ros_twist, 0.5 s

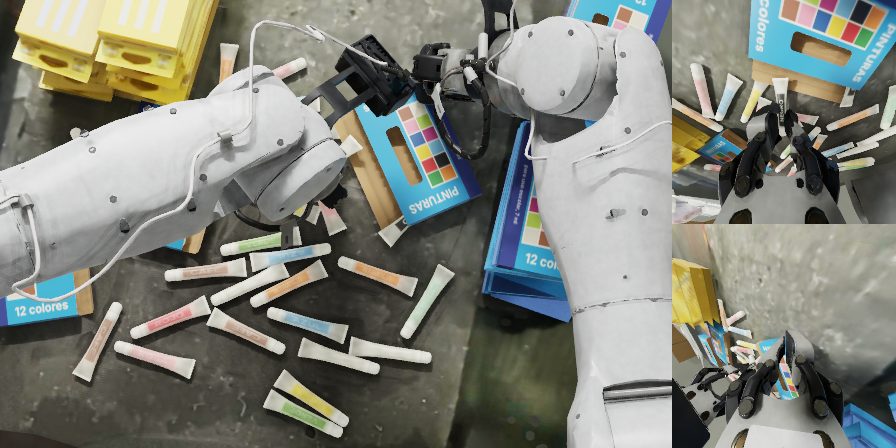R 563 -35 28, 20 54 -81, 15 -84 -52, 0. L 450 50 33, 15 -13 -98, -67 -75 0, 5. Camera 234 4 1051, 16 2 -99, 13 -99 0

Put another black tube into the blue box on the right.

right_twist: {linear: {x: 0.000, y: 0.000, z: 0.000}, angular: {x: 0.00, y: 0.00, z: 0.00}}
right_gripper: {position: 0.000}
left_twist: {linear: {x: 0.028, y: -0.027, z: -0.011}, angular: {x: 0.00, y: 0.00, z: 0.00}}
left_gripper: {position: 0.002}
